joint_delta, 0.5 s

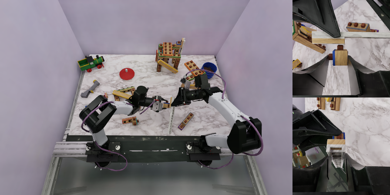R joints 12 73 51 -37 -47 12, 227 -123 162, 18 78 -60, 32 -62 -71, 31. L joints -44 98 42 41 49 42, 237 -75 134, -6 -98 -17, -86 14 -49, 42. Camera -161 69 939, 48 -3 -87, -1 -100 2

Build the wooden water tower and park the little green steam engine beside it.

R500500500498501500469 L497493506497493496458
